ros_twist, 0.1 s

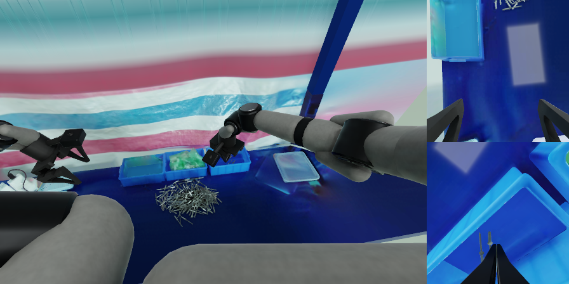R 551 13 31, 0 -1 -100, 60 80 -1, 1. L 416 426 150, 5 -46 -88, -99 -11 0, 73. Base. Camera 63 62 618, 70 0 -71, -1 -100 0

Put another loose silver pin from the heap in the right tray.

right_twist: {linear: {x: -0.002, y: -0.001, z: -0.033}, angular: {x: 0.00, y: 0.00, z: 0.00}}
right_gripper: {position: 0.000}
left_twist: {linear: {x: 0.000, y: 0.000, z: 0.000}, angular: {x: 0.00, y: 0.00, z: 0.00}}
left_gripper: {position: 0.074}
cmd_vel: {linear: {x: 0.000, y: 0.000}, angular: {z: 0.00}}
